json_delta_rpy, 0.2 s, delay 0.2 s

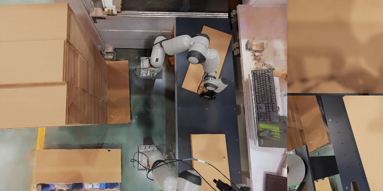R 426 -530 343, -44 37 -82, 81 -24 -54, 57. L 505 130 5, -8 -26 -96, 94 -34 1, 81. Camera -114 -91 1513, 0 15 -99, 100 2 0

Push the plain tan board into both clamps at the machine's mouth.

{"left": {"position": {"x": 10.8, "y": 14.7, "z": 1.8}, "rotation": {"roll": 0.1, "pitch": -0.1, "yaw": 0.7}, "grip": 0.90}}
